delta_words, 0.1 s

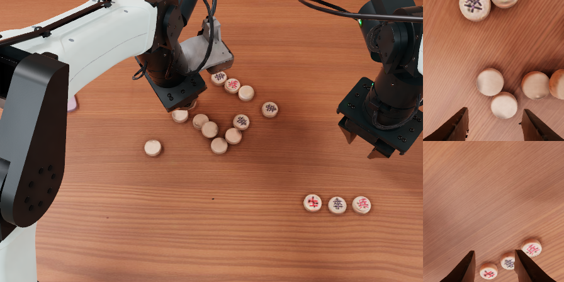R 219 629 306, 0 100 -2, 76 -1 -65, 32. L -50 652 406, 15 98 15, 51 6 -86, 37. Camera 707, 0 90 44, 100 0 0

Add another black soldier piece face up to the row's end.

R right 4 up 6 away 6 tipaway 1 ccw 3 close 1 L down 7 near 7 tipnear 2
